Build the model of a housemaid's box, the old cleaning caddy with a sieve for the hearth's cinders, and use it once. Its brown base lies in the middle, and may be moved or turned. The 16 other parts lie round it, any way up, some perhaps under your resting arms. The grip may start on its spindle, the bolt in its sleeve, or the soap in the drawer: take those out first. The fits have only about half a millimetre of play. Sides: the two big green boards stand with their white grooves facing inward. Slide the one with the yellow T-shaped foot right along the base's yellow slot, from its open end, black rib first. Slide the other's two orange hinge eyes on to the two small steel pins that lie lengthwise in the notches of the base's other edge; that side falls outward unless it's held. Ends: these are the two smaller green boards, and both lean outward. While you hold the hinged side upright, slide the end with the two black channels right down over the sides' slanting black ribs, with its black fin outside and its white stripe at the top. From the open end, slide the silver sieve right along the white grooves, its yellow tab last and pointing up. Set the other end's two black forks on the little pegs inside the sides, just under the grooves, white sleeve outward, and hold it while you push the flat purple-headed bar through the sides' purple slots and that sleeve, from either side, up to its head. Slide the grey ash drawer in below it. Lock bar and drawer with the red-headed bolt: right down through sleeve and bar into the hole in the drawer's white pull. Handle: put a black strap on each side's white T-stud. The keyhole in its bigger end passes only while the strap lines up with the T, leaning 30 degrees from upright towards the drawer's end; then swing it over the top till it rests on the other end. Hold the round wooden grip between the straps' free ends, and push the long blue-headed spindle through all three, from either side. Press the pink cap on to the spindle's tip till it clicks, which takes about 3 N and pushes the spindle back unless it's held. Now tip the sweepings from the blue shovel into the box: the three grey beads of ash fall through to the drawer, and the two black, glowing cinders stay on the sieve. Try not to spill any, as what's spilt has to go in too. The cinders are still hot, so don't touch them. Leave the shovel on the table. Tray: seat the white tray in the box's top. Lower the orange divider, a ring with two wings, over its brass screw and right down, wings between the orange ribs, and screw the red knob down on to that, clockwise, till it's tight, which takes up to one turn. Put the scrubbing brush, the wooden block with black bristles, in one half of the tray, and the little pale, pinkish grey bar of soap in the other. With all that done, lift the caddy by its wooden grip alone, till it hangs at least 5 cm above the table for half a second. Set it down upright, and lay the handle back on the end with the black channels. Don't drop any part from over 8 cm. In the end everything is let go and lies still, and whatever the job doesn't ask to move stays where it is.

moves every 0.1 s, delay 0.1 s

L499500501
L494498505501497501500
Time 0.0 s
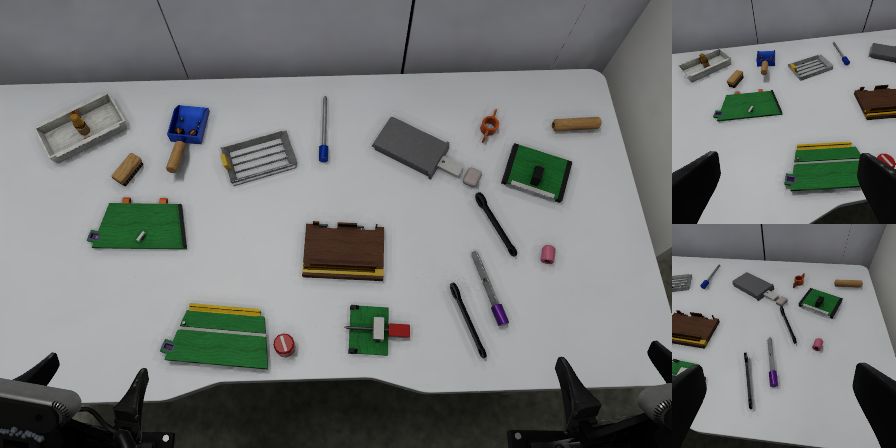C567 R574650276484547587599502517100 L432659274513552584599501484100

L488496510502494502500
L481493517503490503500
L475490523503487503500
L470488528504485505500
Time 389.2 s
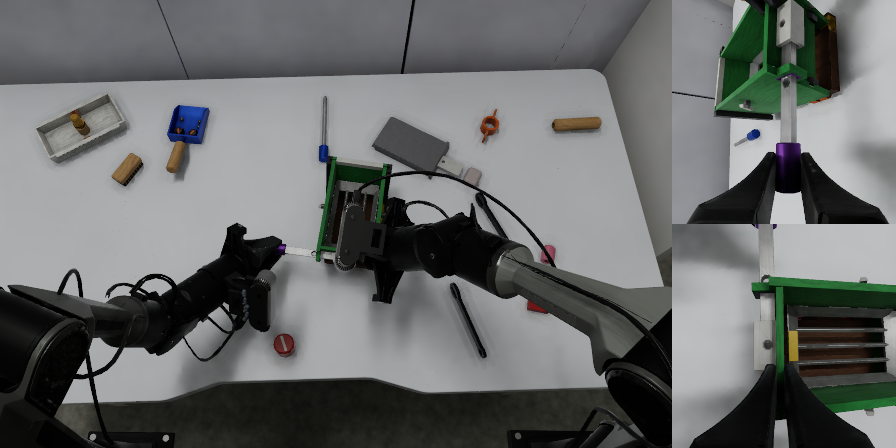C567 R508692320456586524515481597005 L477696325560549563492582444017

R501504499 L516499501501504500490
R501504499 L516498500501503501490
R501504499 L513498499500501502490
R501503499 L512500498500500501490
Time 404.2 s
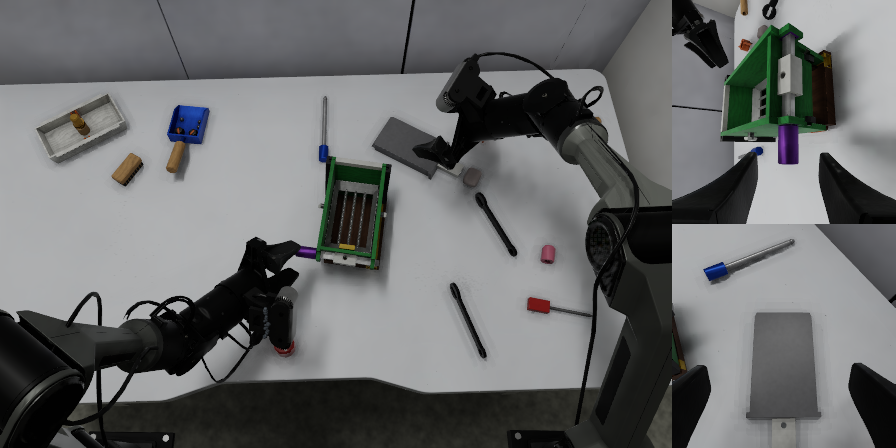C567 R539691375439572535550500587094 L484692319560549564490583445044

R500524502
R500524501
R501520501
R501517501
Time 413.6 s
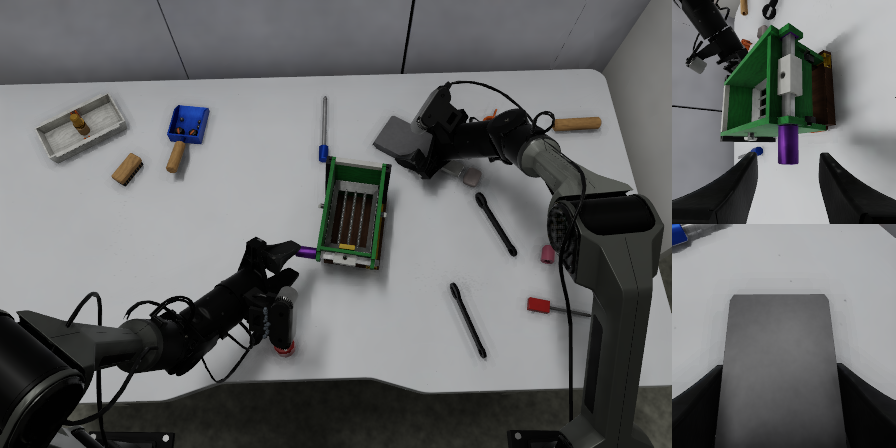C567 R533713380440571537552500585068 L484692319560549564490583445044

R500502498
R500502498
R500502498
R500502498
R500502498
R500502498
R500502498
R500502498
R500502498
R500502498
R499502499
R499502499
R500502499
R499487499 L489489487499499499500
R499473498499500500490 L477478473497498497500
R493462494495503505490 L481478475493495491500
R487451491492507510490 L491485483490493487500
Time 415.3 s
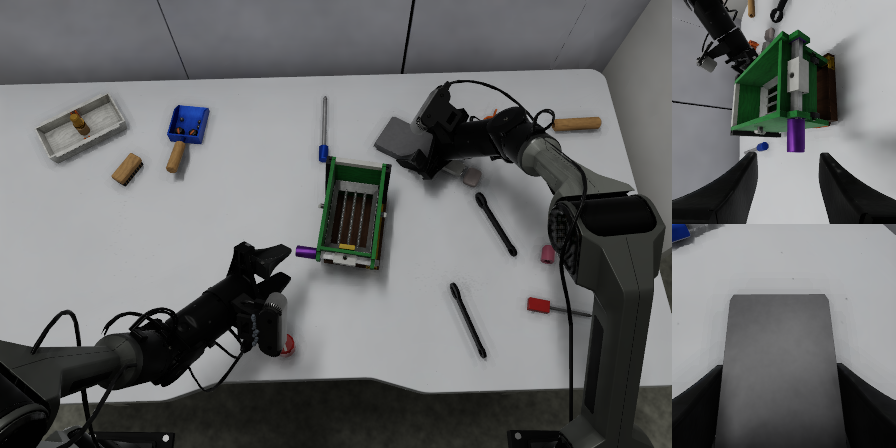C567 R533711379441573535551500586068 L481687315560547564494583445044

R486457493494507510490 L498493493492494489500
R483460490492509512490 L503493499491494488500
R482461488489510514490 L507493501490493485500
R479457484486512517490 L509491502488492482500
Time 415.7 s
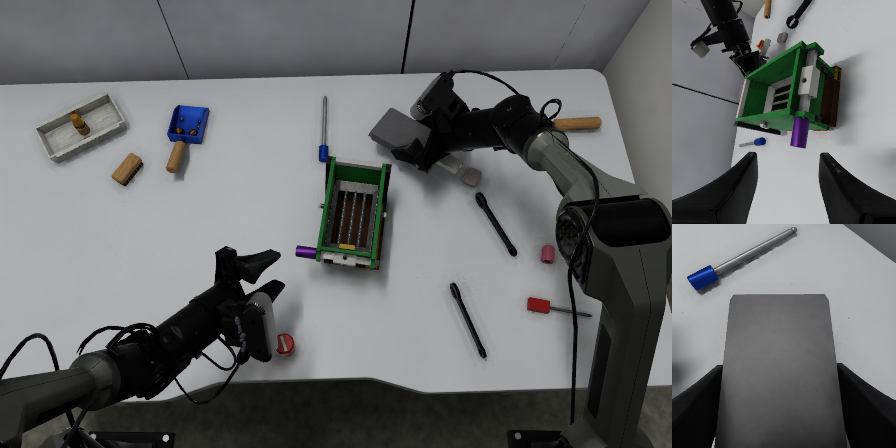C567 R530702377438571534557511581068 L479684312562545564508578437044

R477453484485513518490 L511488504489491481500
R477452482484513518490 L512486506489491480500
R477452481484512518490 L513484507489491479500
R478454479483512518490 L513484507489491478500
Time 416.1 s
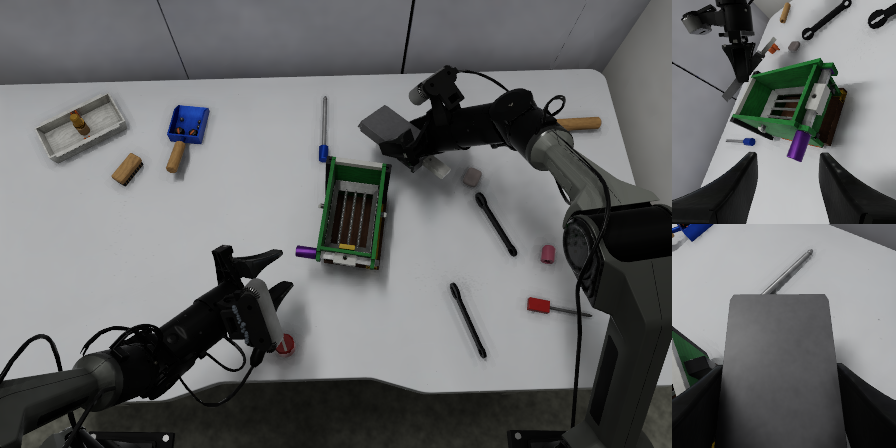C567 R524692371432566531564533569069 L482682312564543564528565429044

R479455478482511518490 L513484506489491478500
R480457477482511517490 L512484506488491478500
R480458476482510517490 L512485506488491479500
R480459476481510517490 L512485505488492479500
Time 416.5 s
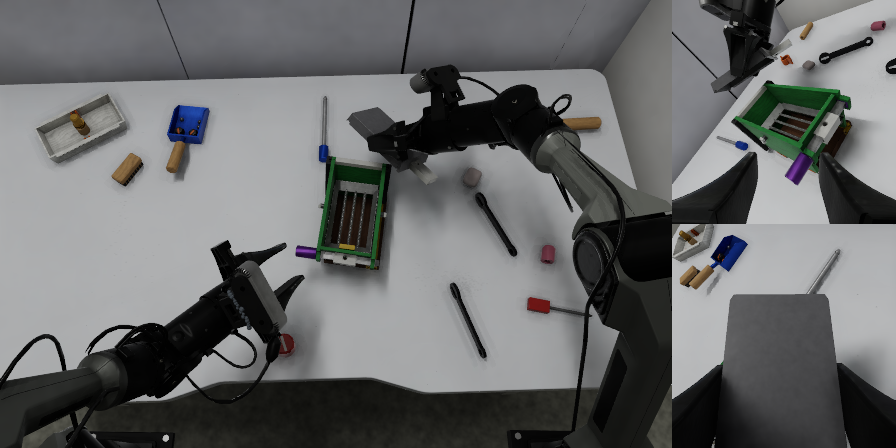C567 R518682364426561528565555552069 L485678313566537565548547426044

R480461476481510517490 L512485505488492479500
R481462475481510517490 L511485505488493478500
R481464475481509516490 L512484505488493478500
R481465475481509516490 L512484505488493478500
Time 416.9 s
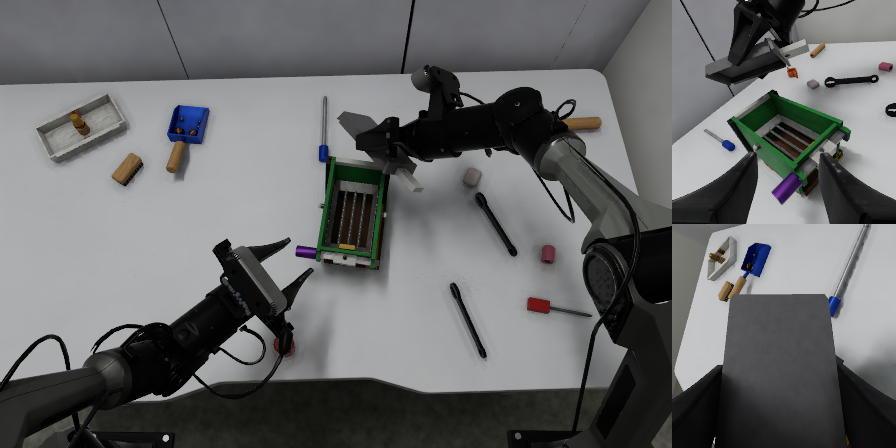C567 R513674357421556525561572532069 L488675314568532566562524425044

R481466475481509516490 L512485505488493479500
R482466474480508516490 L511485505488494479500
R483467474480508516490 L511485504488494479500
R485467474480507516490 L511485504488494479500
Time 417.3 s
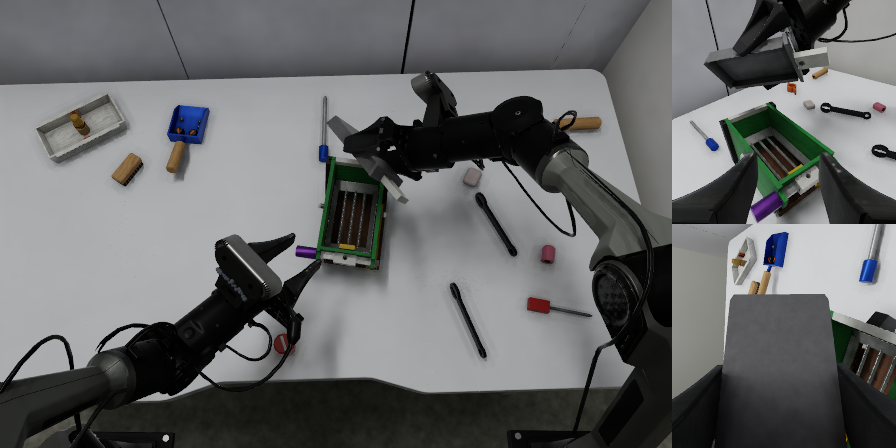C567 R508668349416550521553584509069 L490671315569527567570499429044

R485467474480507516490 L512485504488494479500
R486467474479506516490 L511485504488494479500
R486466474479506516490 L511486503487495478500
R490472481485504512490 L511487503487495479500
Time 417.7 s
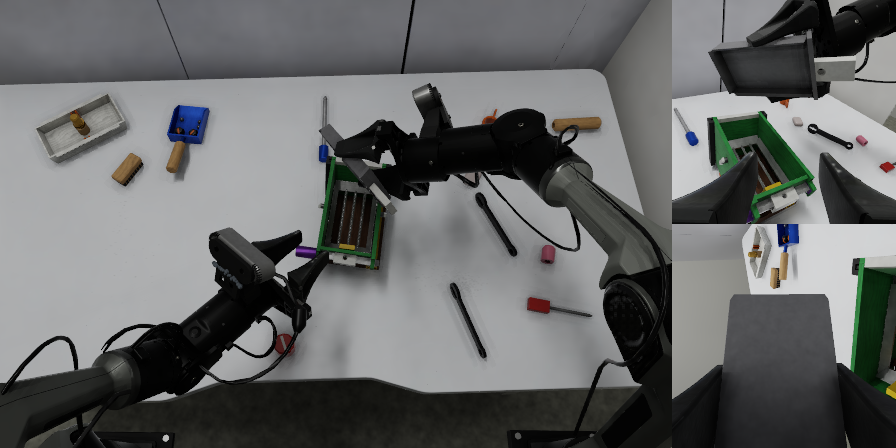C567 R504663342412544518542590485069 L493668315570521569572474435044

R494478489492502508490 L511486503487496479500
R497482495498501505490 L511486503487496479500
R498484497499500504490 L511486503487496479500
R498484497500500504490 L511486502487496479500
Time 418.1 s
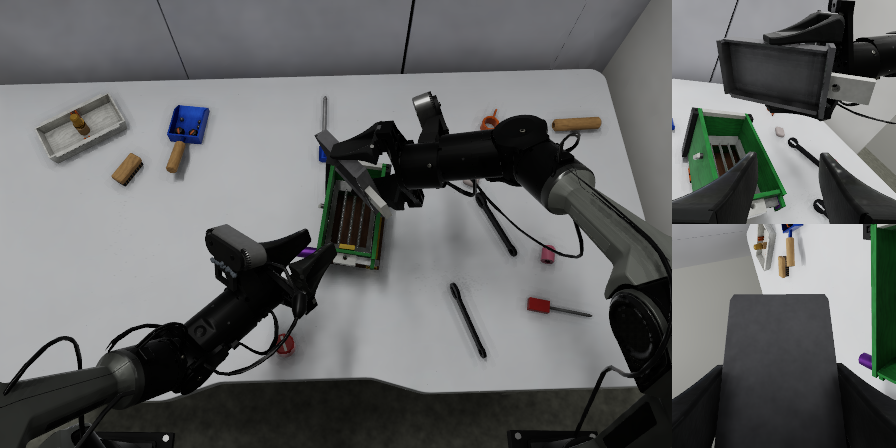C567 R503660339410541517537590476069 L495664315570516569566449445044

R497484498500500504490 L510487502487496479500
R498484498500500504490 L510487502487496479500
R498484498500500504490 L510487502487496479500
R498484498500500504490 L510487502487497479500
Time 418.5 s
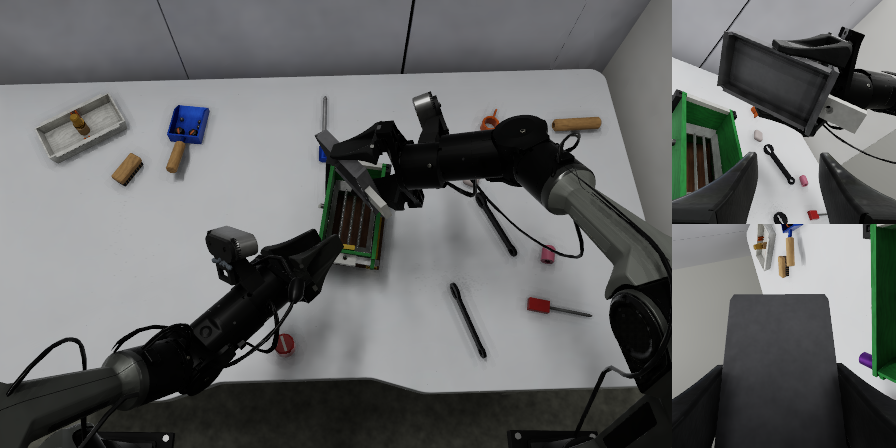C567 R503660338410541517536590475069 L498661315570512570555428457044

R497484498500500504490 L510487502487497479500
R498484498500500504490 L510487501487497479500
R498486498500500504490 L510487501487498480500
R498488499501500503490 L509487501487498480500
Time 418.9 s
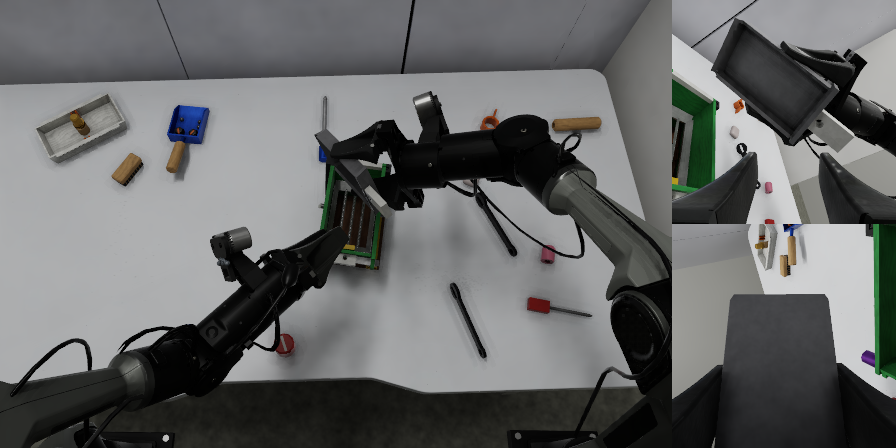C567 R503659338410540517536590475069 L500658315570507571538412472044

R498488499501500503490 L510487501487498480500
R498489499501500503490 L510487500487498479500
R498489499501500503490 L509487500487498479500
R498489499 L509488500487498479500
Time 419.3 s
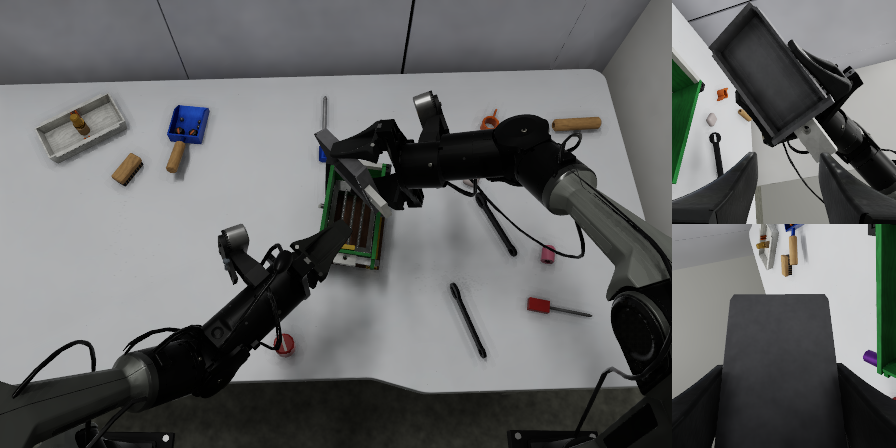C567 R503659338410540517535590475069 L502655315569504572518403487044

R498489499 L509488500486499480500
R498490499 L510488500486499480500
R499490499 L509488500486499480500
R499490499 L507491500491499486500
